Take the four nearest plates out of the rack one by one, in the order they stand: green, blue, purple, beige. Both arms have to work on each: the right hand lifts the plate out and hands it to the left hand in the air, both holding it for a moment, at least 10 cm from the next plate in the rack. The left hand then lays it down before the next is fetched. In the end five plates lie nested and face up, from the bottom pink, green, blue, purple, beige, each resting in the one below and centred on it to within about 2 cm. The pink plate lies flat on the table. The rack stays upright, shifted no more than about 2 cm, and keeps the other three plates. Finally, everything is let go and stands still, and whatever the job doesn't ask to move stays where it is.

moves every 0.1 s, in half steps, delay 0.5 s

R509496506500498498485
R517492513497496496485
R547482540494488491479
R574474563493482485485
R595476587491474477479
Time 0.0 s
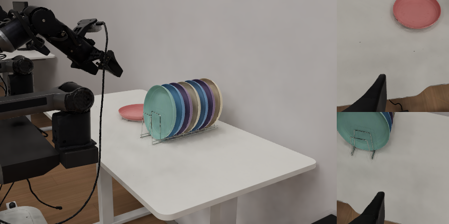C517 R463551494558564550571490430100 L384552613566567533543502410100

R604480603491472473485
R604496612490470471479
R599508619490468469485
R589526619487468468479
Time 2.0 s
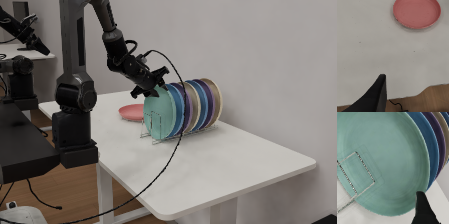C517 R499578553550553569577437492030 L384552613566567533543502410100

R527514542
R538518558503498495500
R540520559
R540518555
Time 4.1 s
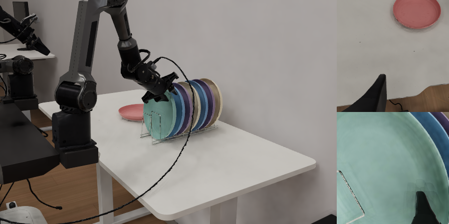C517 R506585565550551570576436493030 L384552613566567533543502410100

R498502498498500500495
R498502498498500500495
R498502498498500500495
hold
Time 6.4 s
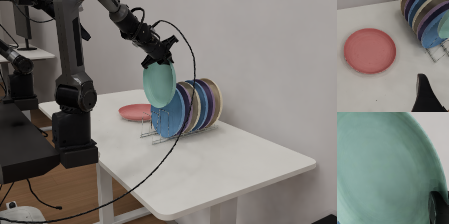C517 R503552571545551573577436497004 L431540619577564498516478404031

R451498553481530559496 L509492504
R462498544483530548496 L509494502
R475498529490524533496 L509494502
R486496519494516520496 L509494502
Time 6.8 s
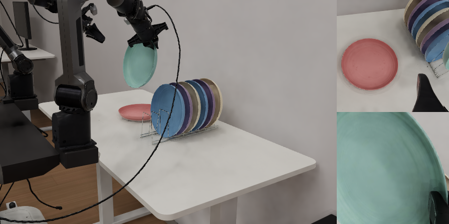C517 R489545586527565571594466495004 L440543625577563497518474405030

R496494511500510508496 L506494501
R500490508503506504496 L504496501
R502490508504504501496
R502488508504504499496
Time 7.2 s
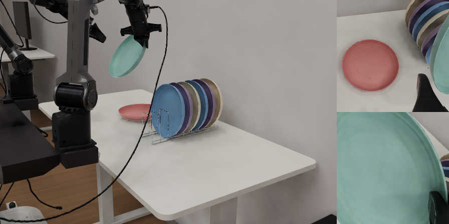C517 R481546593516580558598492483004 L440543625578563497518474405030

R502488508506504499496
R502488508506504499496
R504490507
R503490505
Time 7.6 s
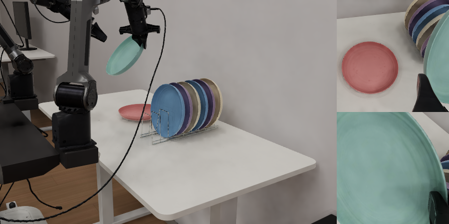C517 R481546593515582556598495480004 L441542625578562498518474405030

R503492505
R501492504
R500494502
hold
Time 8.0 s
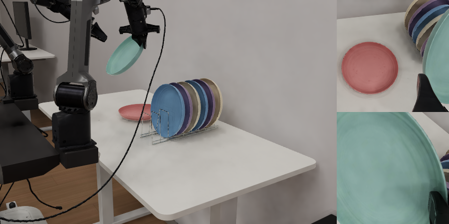C517 R481546594516582556598496479004 L441542625578562497518474405030

hold
hold
L512512500500502498500
L524522499499504496500
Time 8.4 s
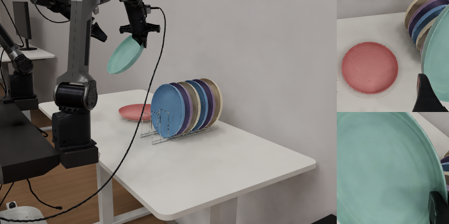C517 R481545594516581557598495479004 L441542625578562497518474405030

L545538499499506494500
L556552497497506495500
L554554495
L548546494
L529532494
L517522494
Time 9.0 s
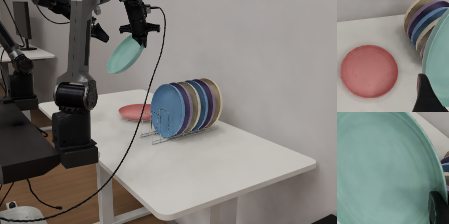C517 R481545594516580557598495479004 L445544626580560496516473405030

L505512495
L501508496
L497506495498502502470
L497506495498502502470
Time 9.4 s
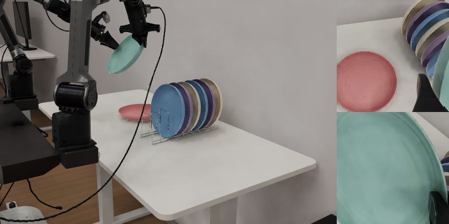C517 R481545594516580557598495479004 L453551626581559494514472405030

L497504495498502500485
L495504497
L497504496
L498504498494498501500
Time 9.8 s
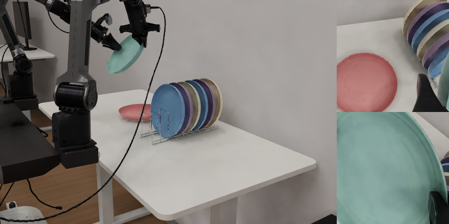C517 R481545594516580557598495479004 L455552626581559495514472405015

L498504498
L498504498
L497504496
L498504498
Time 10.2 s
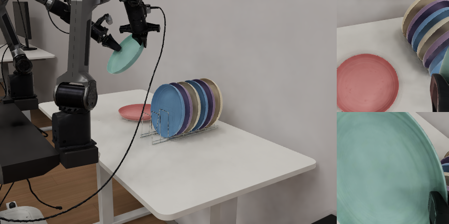C517 R481545595516580557598495479004 L455552625581559494512475404005

hold
hold
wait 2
R500494498500500500526
R499490494500500500526
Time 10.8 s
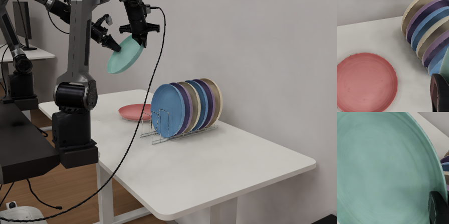C517 R481545594516581557598495479004 L455553625580559494512474404005

R496482480498500500517 L502494502
R494480469 L504492499510506498500
R496482448496498499500 L504492499510506498500
R501488433495496495500 L502494502508504498497
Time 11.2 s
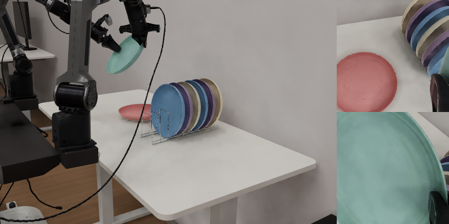C517 R481545594516580558598495479012 L455553625580560494514471405003

R521528420497492484500 L504500507504502501497
R539562419501490473500 L505508513501500504497
R554600426501488463500 L506536531491496516497
R562616432502486457500 L507562547481494526497
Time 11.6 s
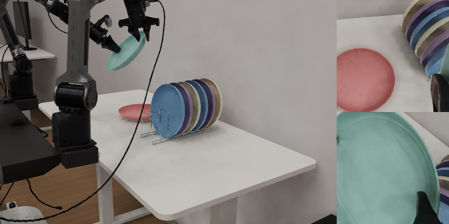C517 R480537592518577561598495478028 L454554625580560494516469406003

R565624438500486451500 L509588565471490538497
R566624442498486449500 L509604576466488544497
R565622446494488450500 L508614580465486548497
R565620448490488449500 L506618580463486550497
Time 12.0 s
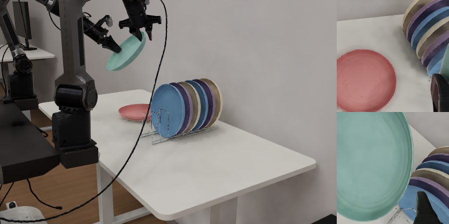C517 R486541579525572564597482483028 L455555627579561493516470406003

R556614454485490456500 L505620576467488549497
R547602460485494464500 L503622575469488549497
R529576470487498478500 L502622571475490548497
R516556476489500488500 L501622567481492547497
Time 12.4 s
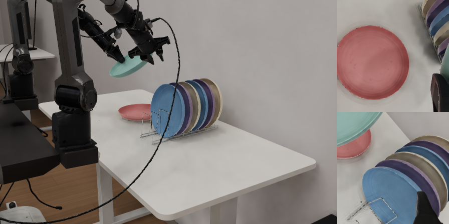C517 R497559569539561569589456488028 L458571639563576486530459414003

R505542483491502498500 L498604553486494540497
R499536486490502502500 L497588544490494533497
R497534486491502506500 L495556525494496522497
R495534487491500506500 L495532515499498515497
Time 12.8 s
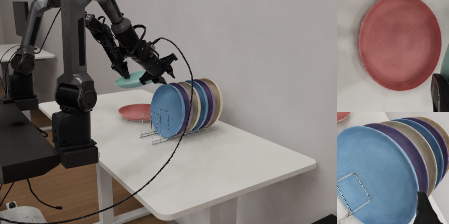C517 R506572564549553569576436496028 L459592652542587474548454425003

R493534487491500506500 L495514507500500508497
R493534487491502508500 L496504503
R494528489493500505500
R495518493495500505500
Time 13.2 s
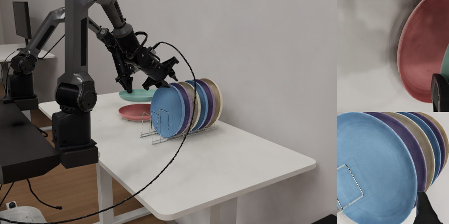C517 R507573564551551569574432495028 L460609660526591469558459430003

R497512495
R497506496
R500504498
hold
